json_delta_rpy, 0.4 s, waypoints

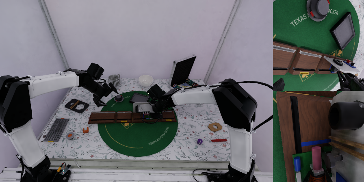R 344 -76 37, 35 27 -90, 93 3 37, 19. L 373 162 137, 30 -47 -83, 45 -70 55, 94. Camera -167 -1 655, 76 2 -65, 2 -100 0

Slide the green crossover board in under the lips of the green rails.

{"right": {"position": {"x": 6.0, "y": 0.1, "z": 0.0}, "rotation": {"roll": 0.0, "pitch": 0.0, "yaw": -0.3}, "grip": 0.07}, "left": {"position": {"x": -0.1, "y": 0.0, "z": 0.3}, "rotation": {"roll": -0.1, "pitch": -0.3, "yaw": -0.1}}}
